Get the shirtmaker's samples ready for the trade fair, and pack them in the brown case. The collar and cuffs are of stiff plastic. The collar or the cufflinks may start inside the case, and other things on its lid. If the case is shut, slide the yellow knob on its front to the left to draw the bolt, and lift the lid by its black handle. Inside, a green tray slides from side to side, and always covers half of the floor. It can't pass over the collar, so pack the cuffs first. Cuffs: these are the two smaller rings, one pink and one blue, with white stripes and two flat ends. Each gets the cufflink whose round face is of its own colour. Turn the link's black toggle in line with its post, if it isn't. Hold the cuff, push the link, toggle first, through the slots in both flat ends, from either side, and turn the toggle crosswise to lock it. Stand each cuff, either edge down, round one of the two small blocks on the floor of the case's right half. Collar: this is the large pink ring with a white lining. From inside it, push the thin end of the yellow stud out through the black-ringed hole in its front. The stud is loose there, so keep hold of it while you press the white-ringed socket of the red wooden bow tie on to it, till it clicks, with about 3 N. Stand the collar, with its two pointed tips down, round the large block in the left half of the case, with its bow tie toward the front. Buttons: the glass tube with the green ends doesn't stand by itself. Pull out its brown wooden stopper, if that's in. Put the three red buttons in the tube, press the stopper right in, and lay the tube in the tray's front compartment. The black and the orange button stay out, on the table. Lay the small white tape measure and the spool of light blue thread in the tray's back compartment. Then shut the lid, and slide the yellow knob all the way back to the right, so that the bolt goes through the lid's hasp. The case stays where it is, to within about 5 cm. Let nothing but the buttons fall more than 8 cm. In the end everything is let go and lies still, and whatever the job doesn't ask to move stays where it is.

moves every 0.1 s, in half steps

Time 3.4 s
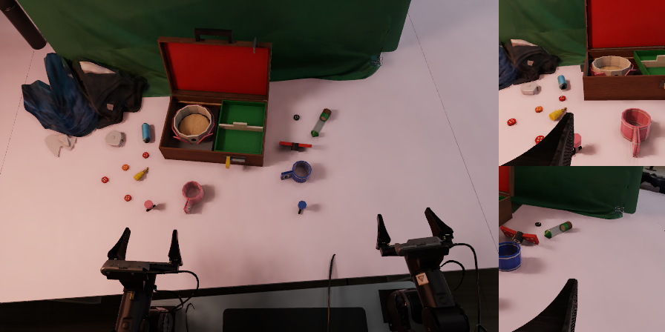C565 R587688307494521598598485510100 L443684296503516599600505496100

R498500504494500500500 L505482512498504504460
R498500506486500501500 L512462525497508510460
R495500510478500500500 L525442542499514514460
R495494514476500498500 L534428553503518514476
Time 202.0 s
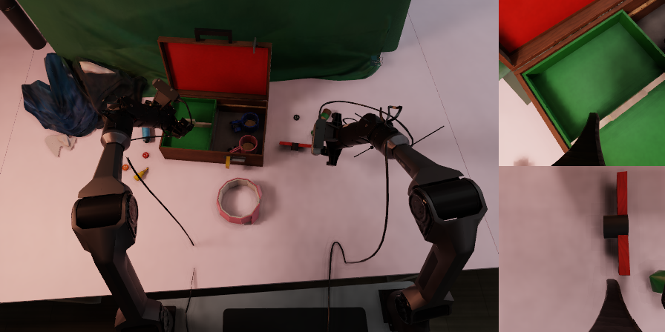C565 R546716368458585532514471595039 L450701380539581544575500434065

R490498493
R490498493
R490498493
R490498493
R490498493
R492498495
R494498496
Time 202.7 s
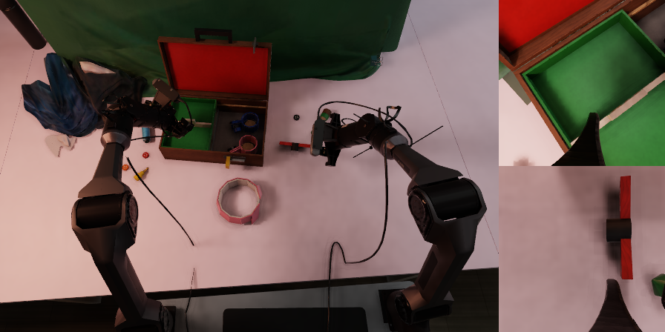C565 R545716368458585531513471595039 L450701380539581544575500434065

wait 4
L506514506
L513526515
L528540522
L540550527
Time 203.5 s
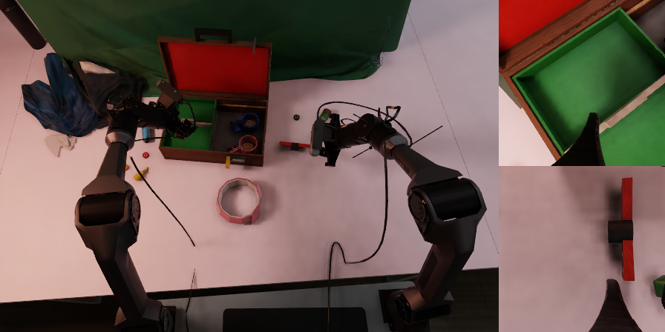C565 R545716367458585531513472595039 L453704381539581543574500433065

L559536520
L575518514
L558508508
L560506502
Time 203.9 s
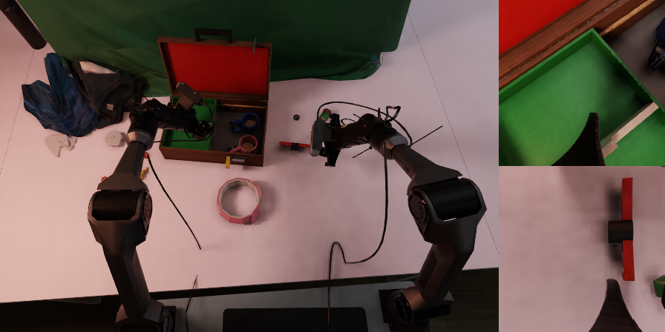C565 R545716367457585531513472595039 L465707382540581543574499432065

L564506499
L546504501
L558502500
L566498499502498498500
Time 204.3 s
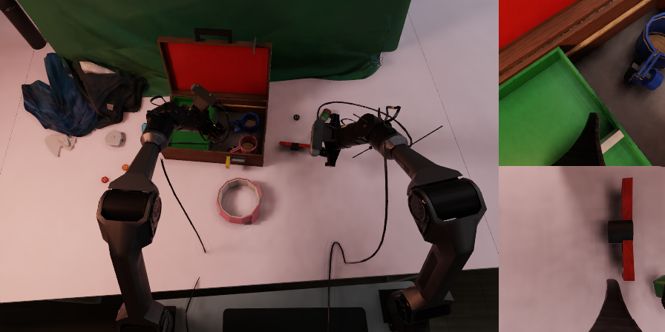C565 R545716367457585531512472595039 L474708381540581543574499433065

L552498502
L558498500
L556498502
L552498504
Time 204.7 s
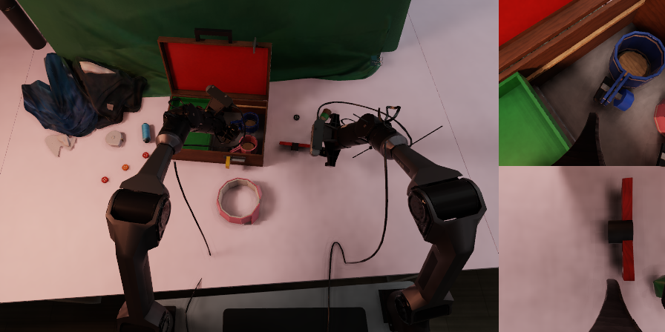C565 R545716367457585531512472595039 L484708379540581542574498432065

L548498506
L539496509
L533498512504496500500
L527500512
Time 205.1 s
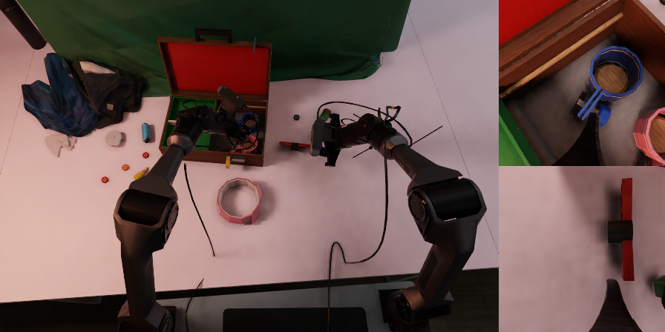C565 R545716367457585531513472595039 L491708378540581542574499433065

L523500512
L519500511
L517500513
L517500513
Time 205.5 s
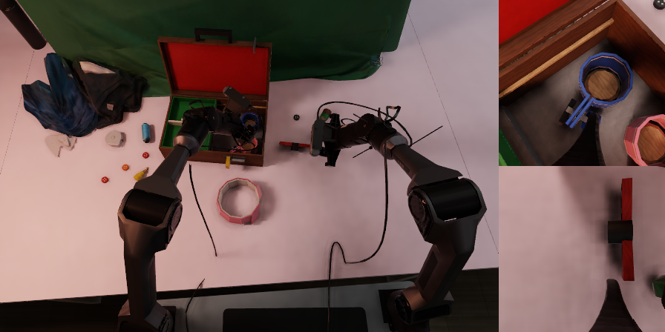C565 R545716367457585531513472595039 L494708378540582542574499433065

L517500513
L515500513
L509498513
L503500514
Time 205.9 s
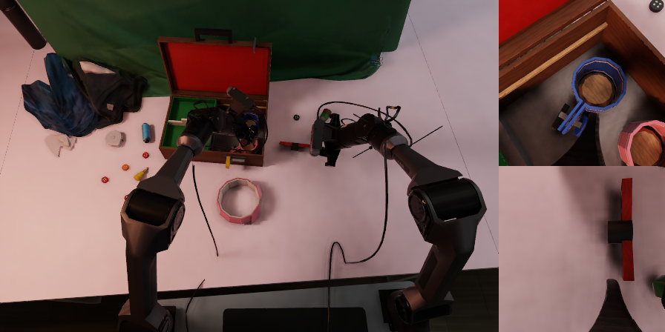C565 R545716367457585531513472595039 L496708378540582542574499433065

L501500514
L501498514
L501498514
L501498514
L501500514
L501500514
L501500510
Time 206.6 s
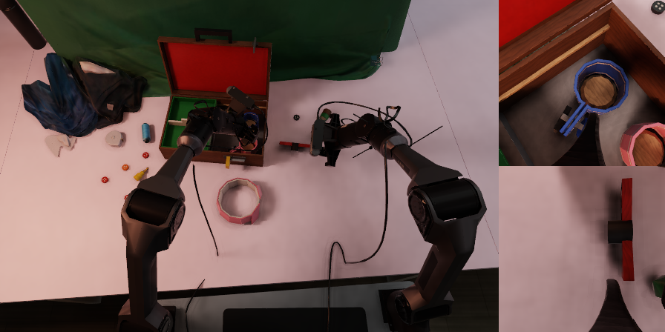C565 R545716367457585531513472595039 L496708379539581543574499433065

L501500508
L501500508
L501500508
L501500508
L501500508
L501500508
L501500508
L502500506
L500500504
